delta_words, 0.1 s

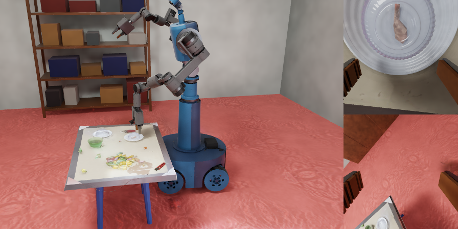R -447 254 2551, -78 63 -6, 35 51 78, 68. L -224 811 1913, 0 100 0, -35 0 94, 68. Base. Camera 865, 0 34 94, 100 0 0

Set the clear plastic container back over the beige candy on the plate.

R right 0 L left 3 up 33 near 1 B500500500
